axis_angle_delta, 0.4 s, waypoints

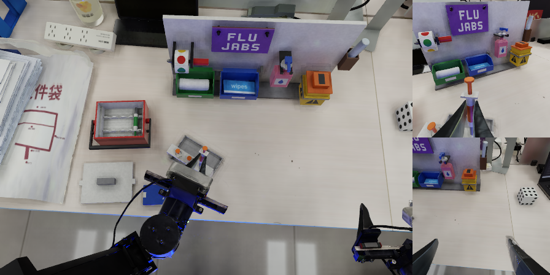R 233 -295 208, 87 7 -50, 9 -100 1, 83. L 325 26 127, 93 -35 -13, -36 -93 -4, 9. Camera 162 13 759, 31 1 -95, 5 -100 1

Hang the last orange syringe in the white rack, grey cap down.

right position: 0.0 0.1 0.1; rotation: 0.28 -0.27 0.92 0.1; gripper: 8.4
left position: -0.2 -0.1 -0.4; rotation: -0.74 -0.67 -0.06 2.1; gripper: 0.0
